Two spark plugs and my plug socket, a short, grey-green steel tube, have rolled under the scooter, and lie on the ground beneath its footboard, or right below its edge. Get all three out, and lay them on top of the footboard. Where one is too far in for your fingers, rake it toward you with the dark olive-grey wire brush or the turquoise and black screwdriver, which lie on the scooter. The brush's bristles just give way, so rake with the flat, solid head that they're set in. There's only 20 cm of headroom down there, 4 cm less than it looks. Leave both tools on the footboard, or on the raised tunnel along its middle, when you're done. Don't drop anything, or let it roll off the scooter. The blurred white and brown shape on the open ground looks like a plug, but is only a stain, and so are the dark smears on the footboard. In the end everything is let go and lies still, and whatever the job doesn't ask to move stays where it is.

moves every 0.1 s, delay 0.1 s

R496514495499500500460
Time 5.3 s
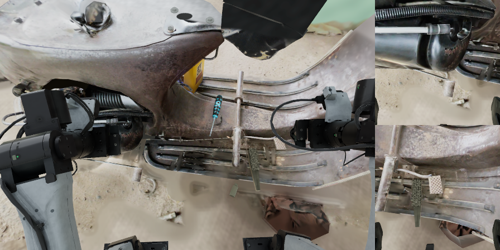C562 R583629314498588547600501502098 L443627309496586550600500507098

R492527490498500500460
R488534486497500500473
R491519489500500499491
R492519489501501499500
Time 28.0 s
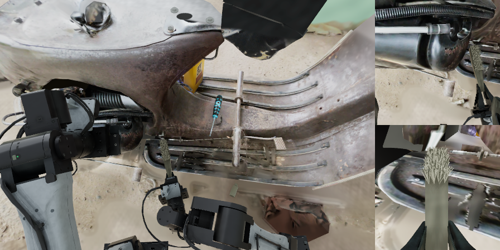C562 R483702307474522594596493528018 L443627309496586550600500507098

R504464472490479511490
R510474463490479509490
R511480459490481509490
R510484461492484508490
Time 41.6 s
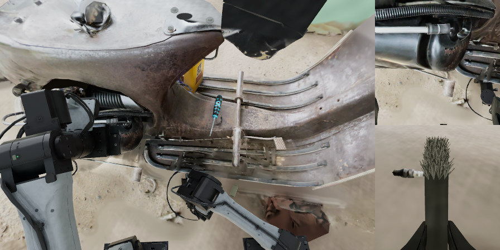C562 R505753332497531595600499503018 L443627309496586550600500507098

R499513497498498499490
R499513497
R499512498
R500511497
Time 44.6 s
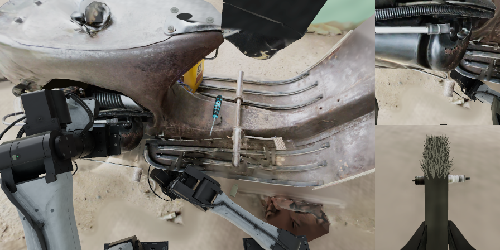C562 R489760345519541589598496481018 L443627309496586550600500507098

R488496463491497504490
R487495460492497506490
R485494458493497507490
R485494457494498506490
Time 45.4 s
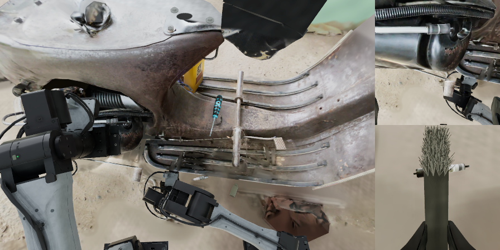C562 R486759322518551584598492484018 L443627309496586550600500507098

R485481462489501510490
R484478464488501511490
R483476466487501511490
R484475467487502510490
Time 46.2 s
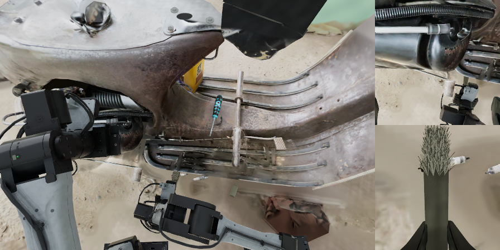C562 R482752301515572568599494484018 L443627309496586550600500507098

R495469497501500503490
R494467499502500503490
R493466499503500503490
R490470500502496503490
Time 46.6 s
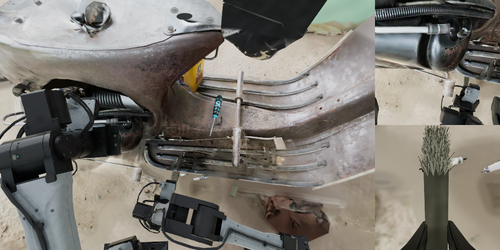C562 R482747300515574566598495483018 L443627309496586550600500507098

R488475500501492503490
R491479499501492502490
R490480500501490501490
R488480501501489501490
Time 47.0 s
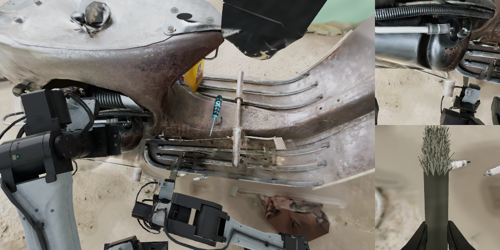C562 R480745300511574566599497488018 L443627309496586550600500507098

R488480501501490501490
R488479502500489501490
R488478502500488501490
R490479502501490501490
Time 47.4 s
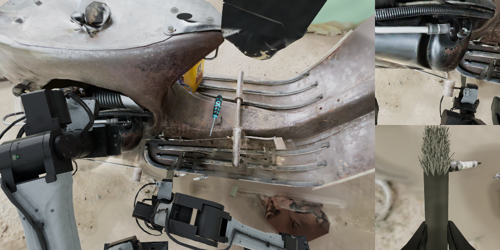C562 R477745300503576565600497499018 L443627309496586550600500507098

R493480502502493500490
R495482502502496500490
R495482502502498501490
R495482503502499502490
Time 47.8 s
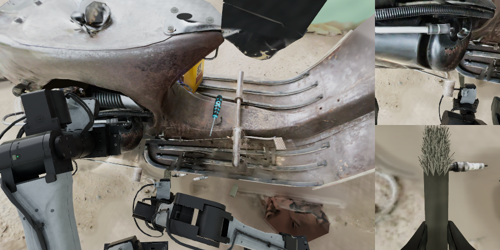C562 R477744299501576564600496504018 L443627309496586550600500507098

R495482503502499502490
R496484503502499502490
R498490502
R501497501
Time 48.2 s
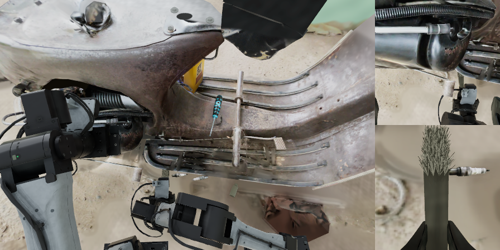C562 R475740300498576565600498505018 L443627309496586550600500507098

R502500501
hold
hold
hold
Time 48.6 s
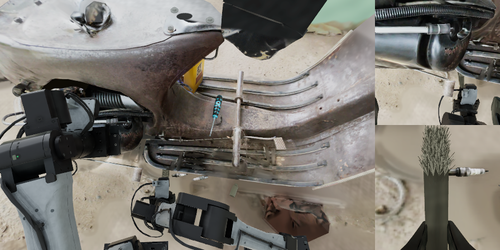C562 R475740300498576565600498506018 L443627309496586550600500507098

hold
hold
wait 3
R504494495501494504490
R507488491501487508490
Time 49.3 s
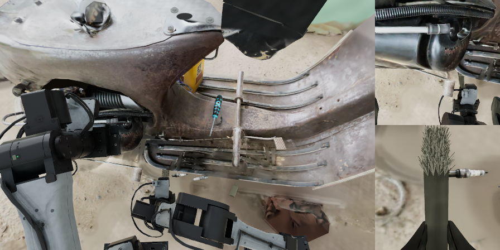C562 R475739300495574567600501506018 L443627309496586550600500507098

R511483486501481508490
R510481482500477507490
R512482480499475506490
R513483478499474505490
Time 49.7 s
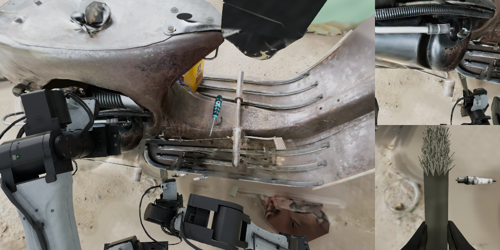C562 R479732297474569568596515522018 L443627309496586550600500507098

R513481476500474505490
R513478474501474506490
R512470468503474506490
R512465463504474506490
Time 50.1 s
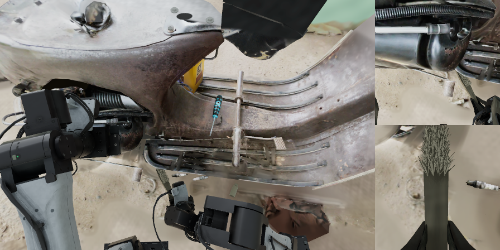C562 R485721290449561561585525546018 L443627309496586550600500507098

R512457461507477506490
R512452460509479506490
R514451469513487504490
R516450482516495503490
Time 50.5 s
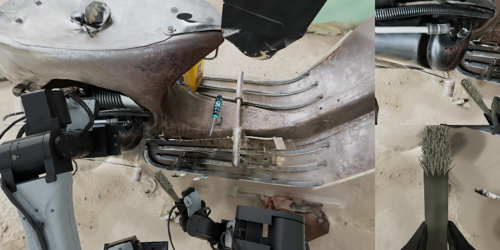C562 R492703281434549557574527562018 L443627309496586550600500507098

R520464499516506500490
R525479512515514496490
R529497522511519493490
R532505527509522492490
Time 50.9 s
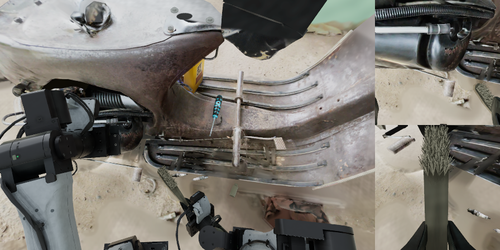C562 R499692283440537571580518558018 L443627309496586550600500507098

R534510529507522492490
R536516531505522491490
R529516524503517492490
R529515522501516493490
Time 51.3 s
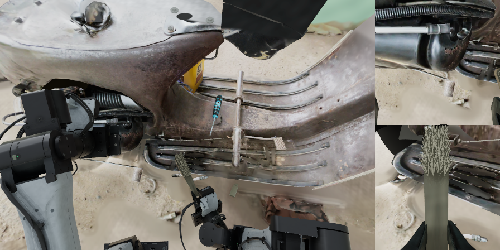C562 R509693292460534585591508540018 L443627309496586550600500507098

R531516522500517494490
R529517521499516494490
R530519517498514494490
R528517515498512495490
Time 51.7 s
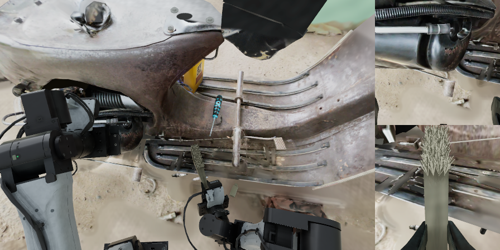C562 R516695298475534591597504526018 L443627309496586550600500507098

R527516512498511495490
R523515510498509495490
R519513508498507497490
R513513505497505497490
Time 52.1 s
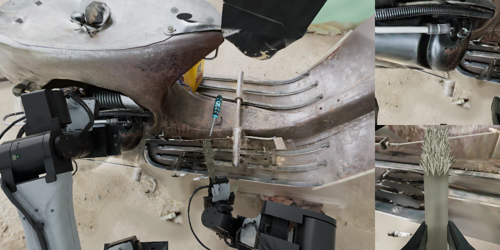C562 R524697303487534593599500514018 L443627309496586550600500507098

R507514504497502497490
R503516504497501498490
R501517505497500498490
R500517505497499498490
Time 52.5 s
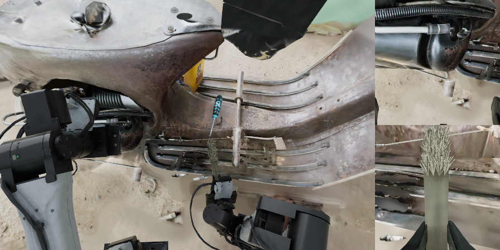C562 R527698305491534594600500510018 L443627309496586550600500507098

R498517503497498497490
R497519500496497497490
R496518499496497497490
R496515499496497498490
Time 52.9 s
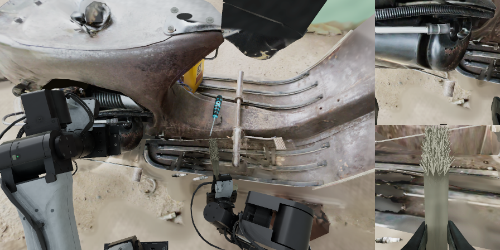C562 R528701306492534594600500508018 L443627309496586550600500507098

R496512500497497498490
R495510500497497498490
R496511499497498497490
R496511499496498498490
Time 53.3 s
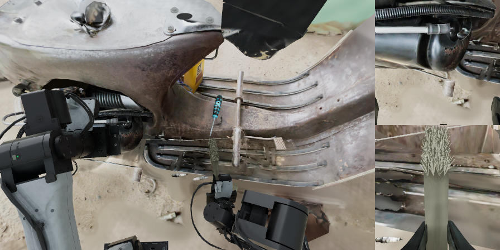C562 R528702306492534594600499509018 L443627309496586550600500507098

R496509500497498499490
R495504501
R496502501
R497499501
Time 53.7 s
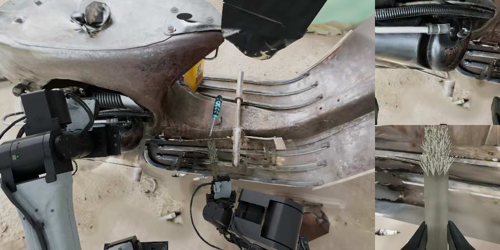C562 R527704305491537592599497511018 L443627309496586550600500507098

hold
hold
hold
R500499500500500500540
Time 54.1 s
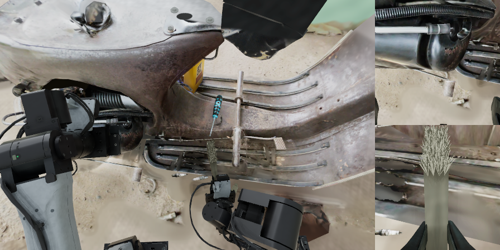C562 R527704305491537592599498511018 L443627309496586550600500507098

R500500500500500500540
R500500500500500500540
R501500500500500500540
R501500500500500500535
